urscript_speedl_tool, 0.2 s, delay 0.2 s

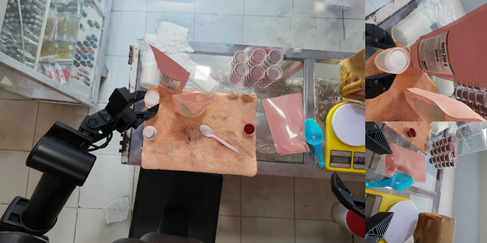R 458 636 -37, -19 59 79, 97 1 22, 103. L -105 736 165, 53 70 47, 65 3 -76, 46. Camera 773, 0 99 13, 100 0 0

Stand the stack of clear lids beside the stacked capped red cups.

speedl(in_tool([0.000, 0.000, 0.000, 0.00, 0.00, 0.00]), a=5) # right
rq_move(0) # right
speedl(in_tool([0.092, 0.148, -0.104, -0.57, 0.03, 0.57]), a=5) # left
rq_move(157) # left
